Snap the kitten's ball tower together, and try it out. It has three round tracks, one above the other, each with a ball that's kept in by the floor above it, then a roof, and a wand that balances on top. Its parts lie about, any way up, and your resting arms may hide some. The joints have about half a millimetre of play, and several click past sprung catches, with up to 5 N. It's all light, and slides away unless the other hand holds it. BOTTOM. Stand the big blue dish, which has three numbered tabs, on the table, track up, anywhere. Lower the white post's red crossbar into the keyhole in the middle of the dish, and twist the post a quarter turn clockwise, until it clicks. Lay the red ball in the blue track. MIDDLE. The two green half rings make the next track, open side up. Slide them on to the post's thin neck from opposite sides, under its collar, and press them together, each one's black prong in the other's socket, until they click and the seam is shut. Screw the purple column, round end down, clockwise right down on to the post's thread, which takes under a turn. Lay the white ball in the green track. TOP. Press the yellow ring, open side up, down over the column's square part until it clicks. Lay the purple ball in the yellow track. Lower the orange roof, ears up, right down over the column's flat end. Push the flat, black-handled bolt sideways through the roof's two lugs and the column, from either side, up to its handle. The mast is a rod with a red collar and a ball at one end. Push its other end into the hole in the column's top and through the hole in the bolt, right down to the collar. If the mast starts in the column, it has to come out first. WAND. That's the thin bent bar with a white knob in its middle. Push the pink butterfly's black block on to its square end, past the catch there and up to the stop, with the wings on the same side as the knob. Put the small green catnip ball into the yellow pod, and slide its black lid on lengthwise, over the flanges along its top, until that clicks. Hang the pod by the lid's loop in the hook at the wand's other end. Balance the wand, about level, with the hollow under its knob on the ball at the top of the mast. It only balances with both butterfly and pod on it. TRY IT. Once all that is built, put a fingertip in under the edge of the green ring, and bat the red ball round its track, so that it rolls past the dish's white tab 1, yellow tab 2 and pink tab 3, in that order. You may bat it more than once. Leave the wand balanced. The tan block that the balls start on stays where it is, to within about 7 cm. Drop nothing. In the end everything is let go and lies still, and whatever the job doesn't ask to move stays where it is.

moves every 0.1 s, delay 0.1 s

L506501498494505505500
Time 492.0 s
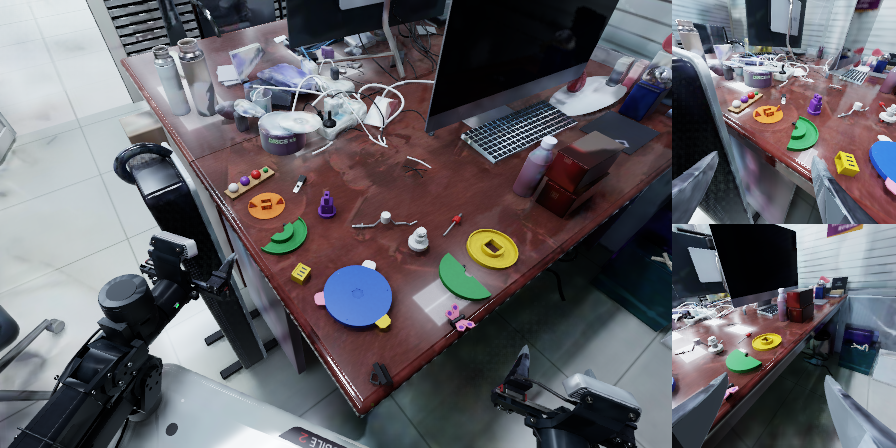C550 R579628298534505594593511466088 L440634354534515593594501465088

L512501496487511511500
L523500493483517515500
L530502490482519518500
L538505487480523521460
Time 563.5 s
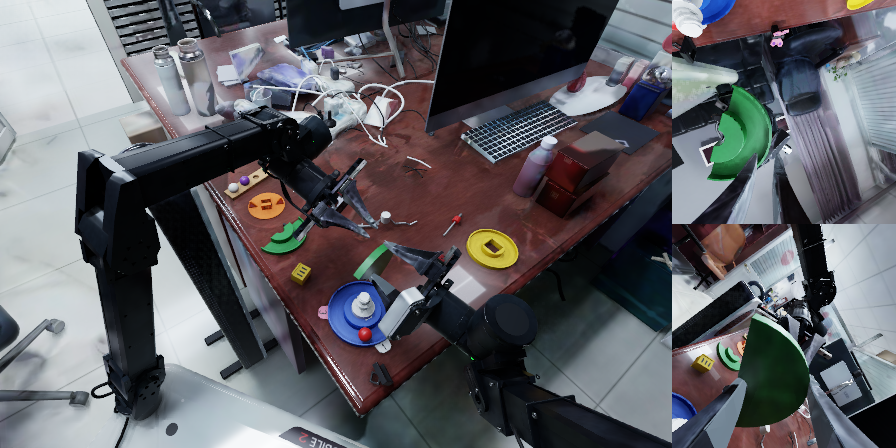C550 R514610331425489565543417535055 L512608343577535446564458564017

R501494499503500500490 L500493499499501497500
R501494499503500500490 L501494499499501497500
R501494499503500501490 L501494499499501497500
R501493499503500501490 L501494499498500497500
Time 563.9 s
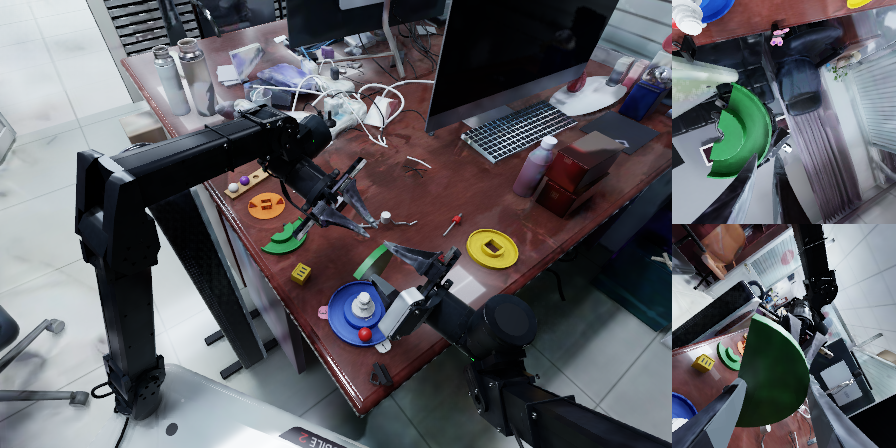C550 R514610331425489565543417535055 L512608343577535446564458564017

R501493499503500501490 L507498495498501497500
R501494499503500500490 L511501492497502497500
R501494499503500500490 L513500491498502496500
R501494499503500500490 L511499492497502496500
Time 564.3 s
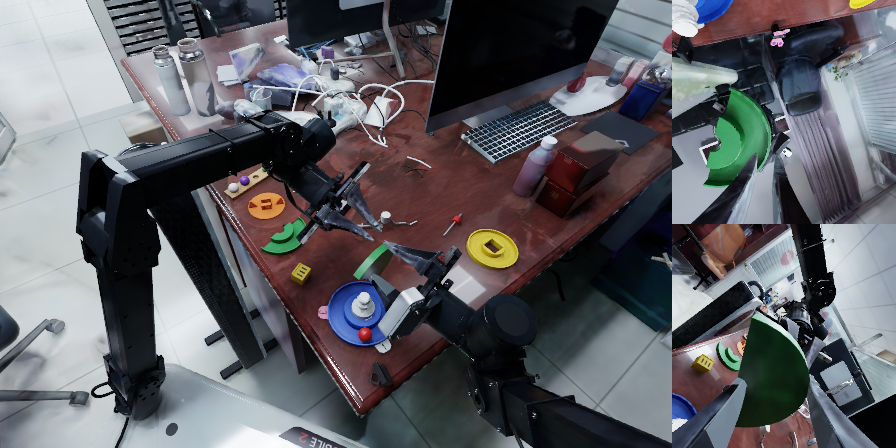C550 R514610331425489565543417535055 L515610342576534445565459564017

R501494499503501501490 L509497494498501496500
R501493499503501501490 L507496494498501497500
R501494499503500501490 L507496494498501497500
R501495499 L506496494498501497500
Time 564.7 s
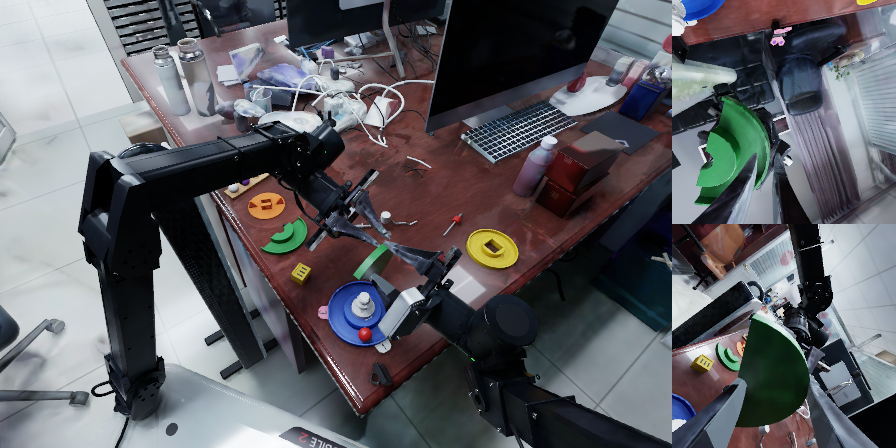C550 R514609330425488565543417534055 L518612340576533444565460565017

R501496499 L506496494498502497500
R501497500 L505495495499502497500
R501497500 L503494496499501497500
R500497499 L502494498499501497500
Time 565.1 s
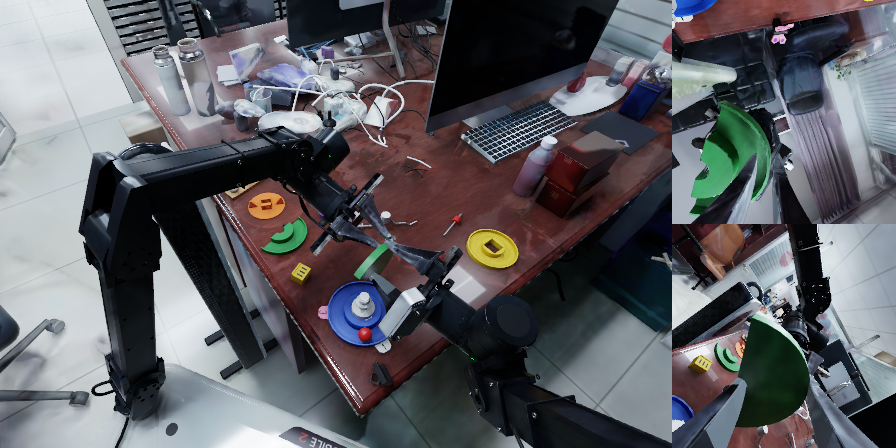C550 R515609330425487565543416534055 L520612339576532443565460564017

R500496499 L501495498499501497500
R500497499 L500494498499501497500
R500497499 L500494498499501497500
R500496499 L500493498499501497500
